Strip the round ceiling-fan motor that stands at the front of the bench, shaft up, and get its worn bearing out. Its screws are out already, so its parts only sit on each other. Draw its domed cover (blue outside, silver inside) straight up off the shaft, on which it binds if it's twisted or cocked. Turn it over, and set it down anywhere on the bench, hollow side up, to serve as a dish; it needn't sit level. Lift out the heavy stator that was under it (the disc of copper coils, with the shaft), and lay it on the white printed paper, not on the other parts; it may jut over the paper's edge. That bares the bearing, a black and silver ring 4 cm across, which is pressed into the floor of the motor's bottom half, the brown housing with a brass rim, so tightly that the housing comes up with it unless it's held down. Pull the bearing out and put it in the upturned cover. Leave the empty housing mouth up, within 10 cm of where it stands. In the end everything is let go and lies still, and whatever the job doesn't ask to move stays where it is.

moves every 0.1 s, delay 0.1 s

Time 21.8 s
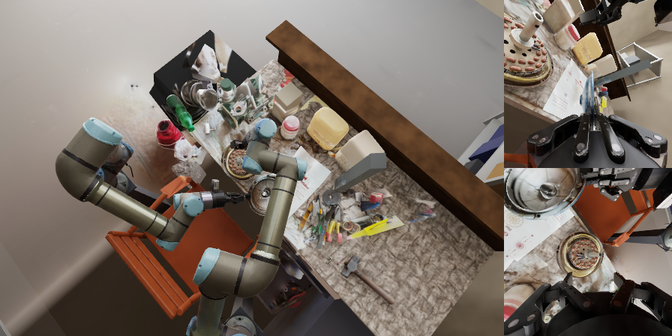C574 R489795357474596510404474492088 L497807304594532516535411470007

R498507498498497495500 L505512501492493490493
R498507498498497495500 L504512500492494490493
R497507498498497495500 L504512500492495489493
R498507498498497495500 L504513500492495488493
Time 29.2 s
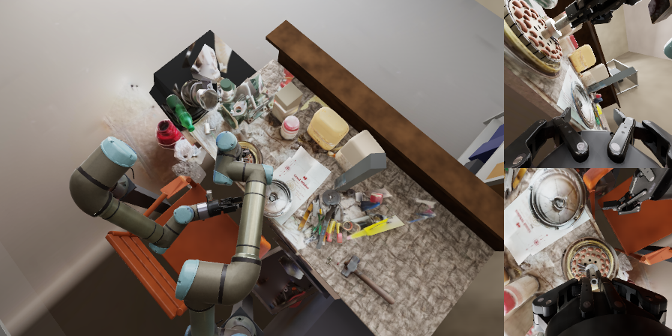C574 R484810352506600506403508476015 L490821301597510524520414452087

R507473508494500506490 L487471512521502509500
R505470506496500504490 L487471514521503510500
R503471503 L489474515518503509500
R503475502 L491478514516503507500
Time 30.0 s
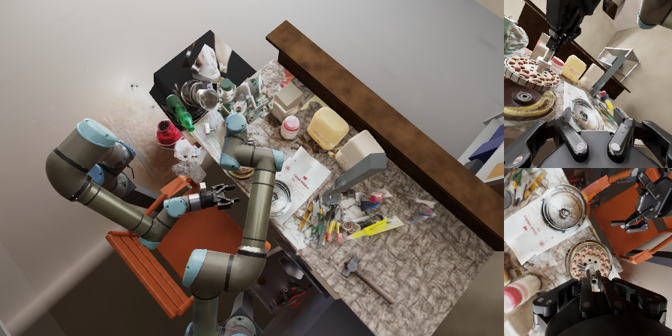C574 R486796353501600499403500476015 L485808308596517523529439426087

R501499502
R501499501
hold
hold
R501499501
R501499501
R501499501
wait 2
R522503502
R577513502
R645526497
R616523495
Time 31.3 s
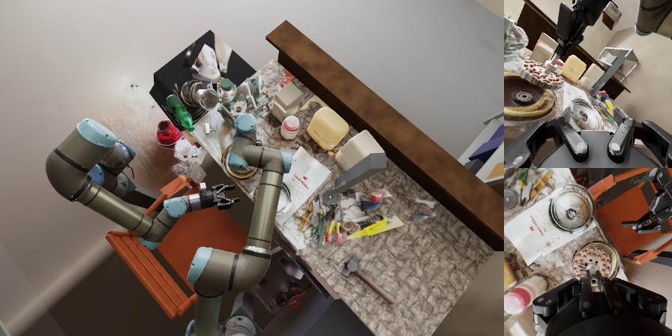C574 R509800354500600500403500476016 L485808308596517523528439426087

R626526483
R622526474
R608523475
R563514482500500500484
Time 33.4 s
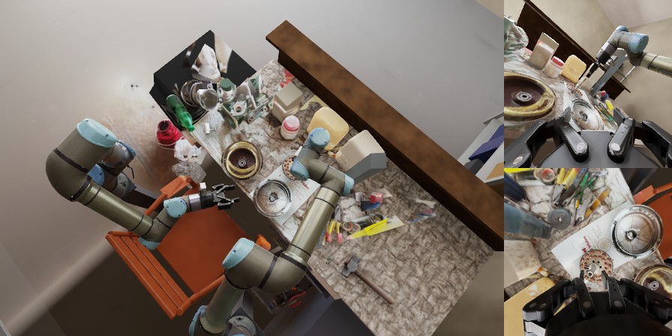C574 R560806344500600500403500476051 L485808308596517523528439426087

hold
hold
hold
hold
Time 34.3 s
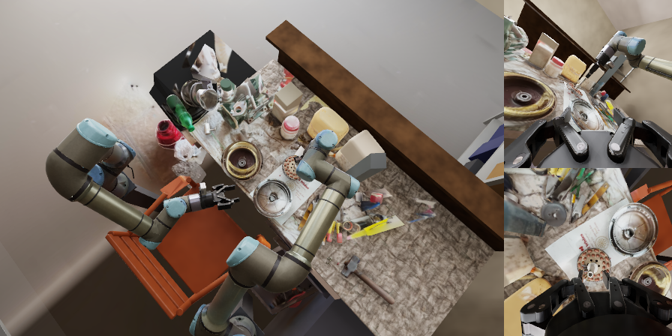C574 R560809345485599504404486476031 L485808308596517523528439426087

R500511501501500508500
R499512500501500506500
R499512500501500507500
R499512500500500504500
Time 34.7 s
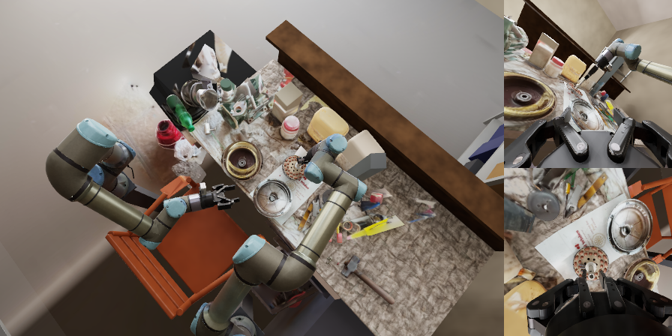C574 R560812345476597505406478475031 L485808308596517523528439426087

R499511500
R499512500
R499510500
R499509500
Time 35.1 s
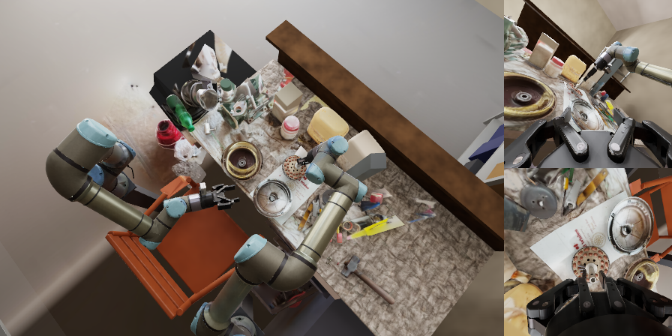C574 R560815345475597506406477475031 L485808308596517523528439426087

R498509500
R498509500
R498507501
R499506501
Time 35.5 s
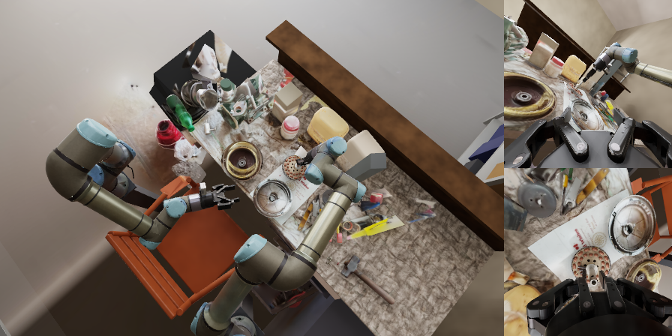C574 R559816345475597506406477475031 L485808308596517523528439426087

R498507500500500500470
R499506500500500500470
R499504499500500500471
R500499501500500500486
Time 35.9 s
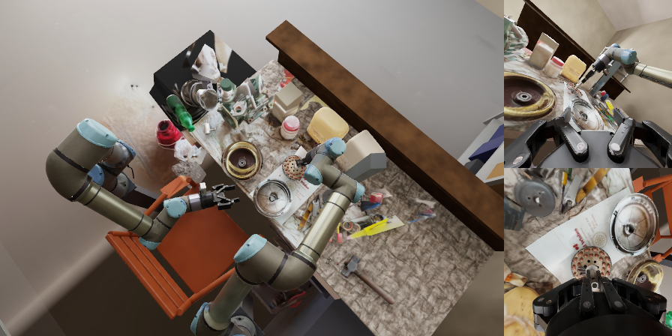C574 R559818345475597506406477475015 L485808308596517523528439426087

R500500500500500500486
R500499501500500500486
R500498500499500498490
R500495500499500497490
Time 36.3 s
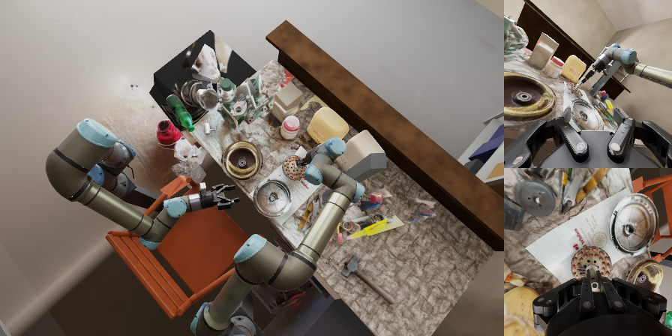C574 R559818345475597505406477476015 L485808308596517523528439426087

R501493500498500492490
R502491500498500489490
R502490500498500485490
R502492499498500486490
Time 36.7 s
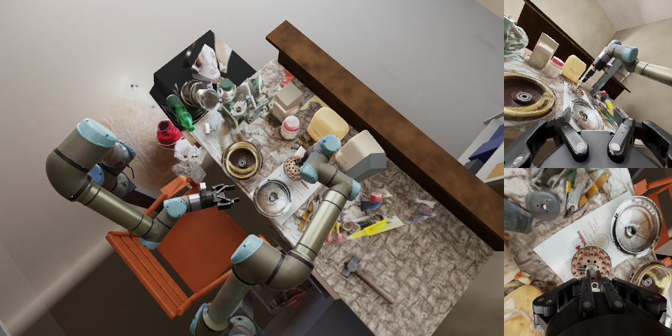C574 R560816345487599502404487476015 L485808308596517523528439426087

R501493500498500488490
R502494500499500490490
R501495500500500494490
R501496500
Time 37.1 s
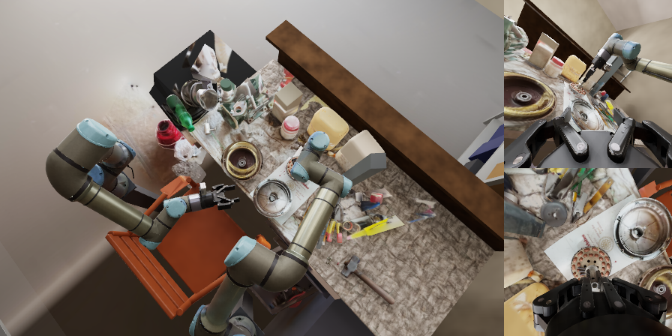C574 R560815344500600500403499476015 L485808308596517523528439426087

R500496501
R500497501
R500497501
R500497501
R500498501
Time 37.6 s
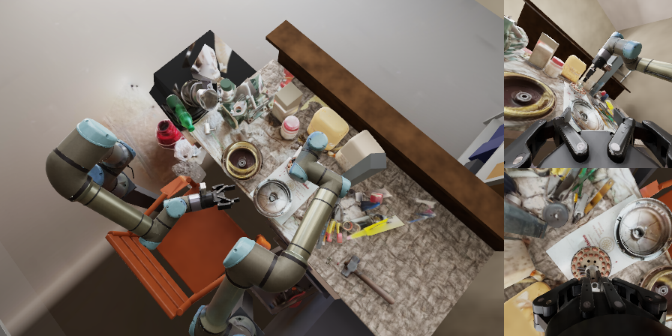C574 R560815344500600500403500476015 L485808308596517523528439426087

hold
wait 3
R500503500
R500506500
R500509500
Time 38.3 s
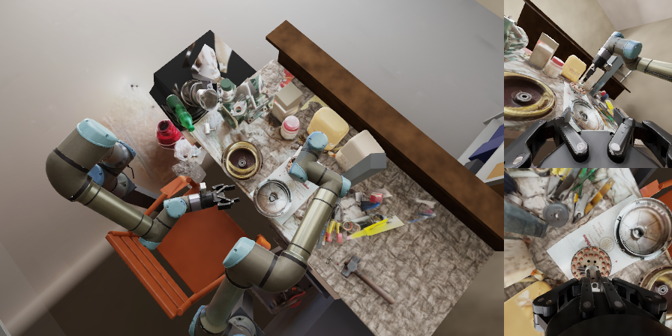C574 R560815345500600501403500476015 L485808308596517523528439426087

R500510499
R500509499
R500508499
R500506500
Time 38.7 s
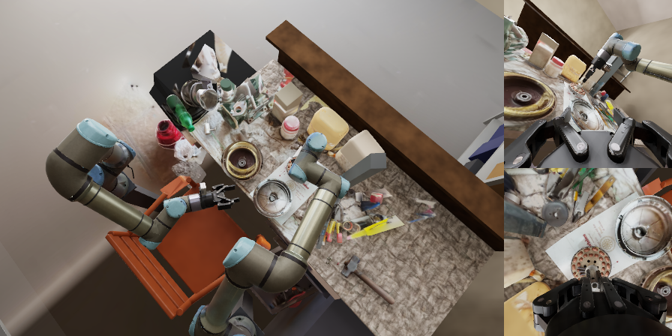C574 R560817345500600501403500476015 L485808308596517523528439426087

R500506499
R500506499499500500540
R500506499499500500540
R500505500499500500540
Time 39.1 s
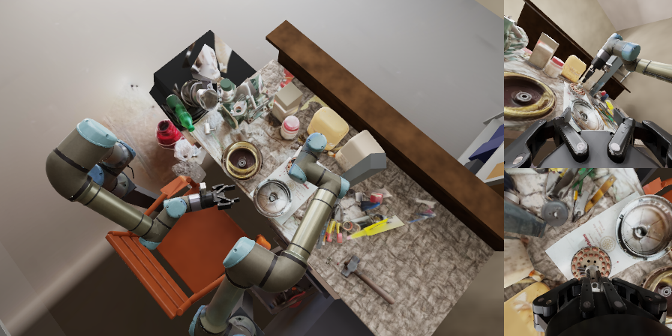C574 R561817345501600501403501476027 L485808308596517523528439426087

R499506499499500501530
R499500499499500501518
R499494498499500501505
R500481498
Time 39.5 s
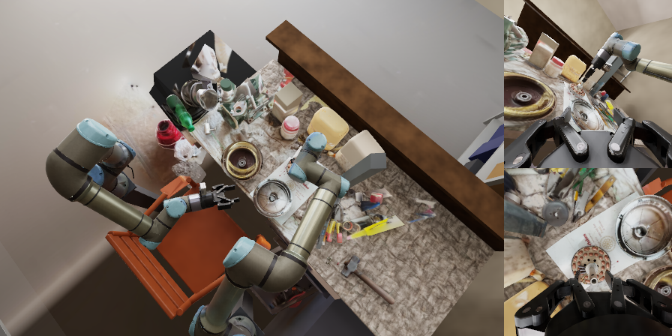C574 R560815345500600501403501476057 L485808308596517523528439426087

R500471498
R500467499
R500471499
R500485499
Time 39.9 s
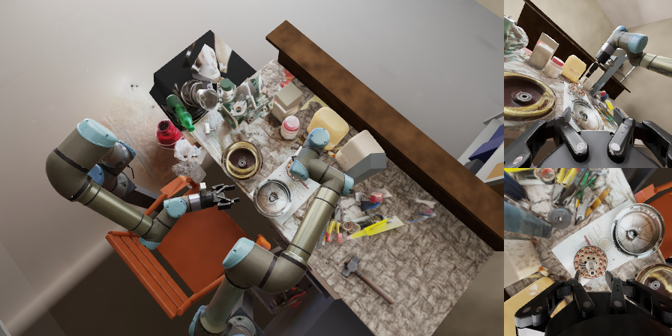C574 R560804345500600501403501476057 L485808308596517523528439426087

R500495498
R500503498
R500504498
R500504499
R500504499
R500504499
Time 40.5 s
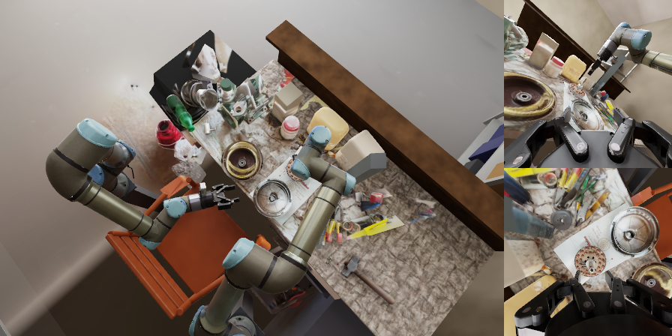C574 R560801345501600501403501476057 L485808308596517523528439426087

R500505499
R500505499
R500505499
R500506498
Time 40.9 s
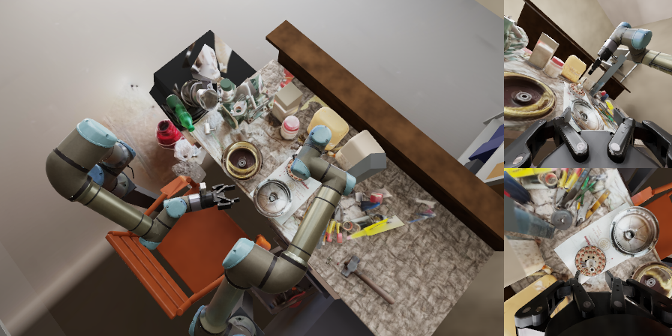C574 R560801345501600501403501476057 L485808308596517523528439426087

R500506498
R500506498
R500504499
R500504499
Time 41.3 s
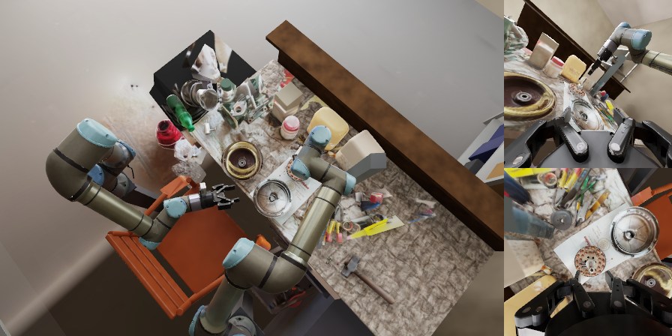C574 R560802345500600500403500476057 L485808308596517523528439426087

R500503499
R500504499
R500504499
R500503500
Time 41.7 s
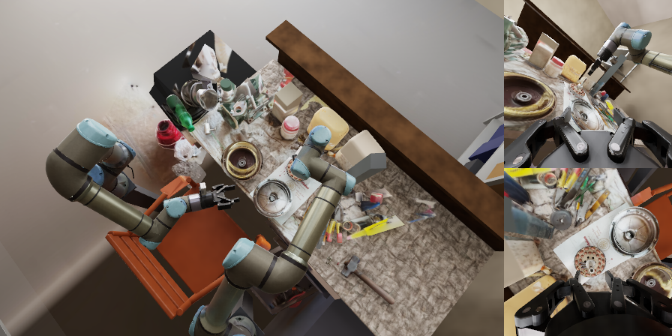C574 R560802345500600500403500476057 L485808308596517523528439426087

R500503500
R500503500
R500503499
R500503499
R500503499
R500503499
R500503499 L501502504502500500500
R500503499 L501507514506501503500
R501502500 L502514528511502506500
L501520542516503509500
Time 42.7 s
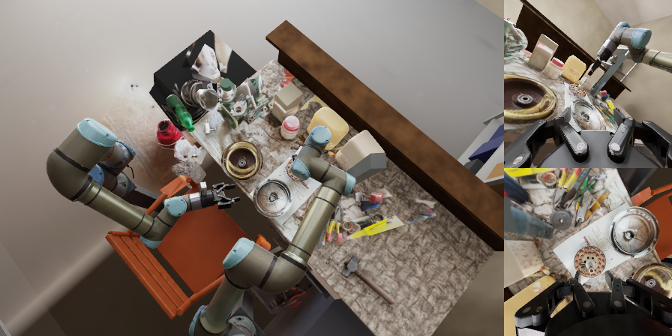C574 R560802344500600500403500476057 L485810312596518523529445422087

L498526552520504511500
L495529559522505512500
L491530561523506513500
L488529559522507513500
